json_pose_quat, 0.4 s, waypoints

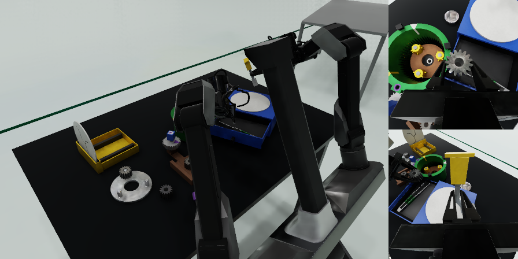R 418 -294 213, 64 65 -42, 71 -70 0, 10. L 384 -72 124, 51 -56 -65, -75 -66 -1, 50. Camera -218 593 694, 61 -53 -59, -66 -75 0
{"right": {"position": [0.418, -0.294, 0.213], "rotation": [0.208, -0.778, -0.324, -0.497], "gripper": 0.010}, "left": {"position": [0.384, -0.072, 0.124], "rotation": [0.166, 0.827, -0.376, 0.383], "gripper": 0.050}}

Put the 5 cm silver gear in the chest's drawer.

{"right": {"position": [0.418, -0.295, 0.213], "gripper": 0.000}, "left": {"position": [0.389, -0.129, 0.124], "rotation": [0.165, 0.831, -0.349, 0.400], "gripper": 0.009}}
